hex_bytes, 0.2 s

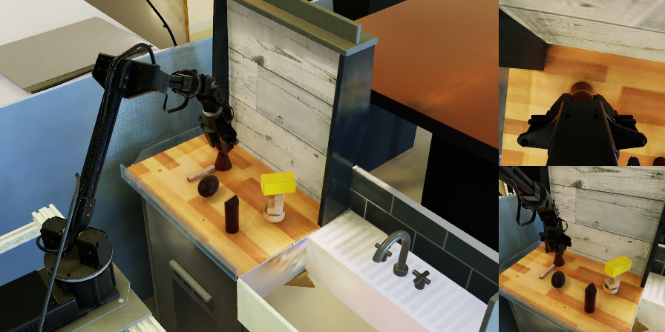R -55 766 1087, 17 97 19, 76 0 -65, 30. Camera 826, 0 60 80, 100 0 0

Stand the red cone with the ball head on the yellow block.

8288117407FD8047FEAAC
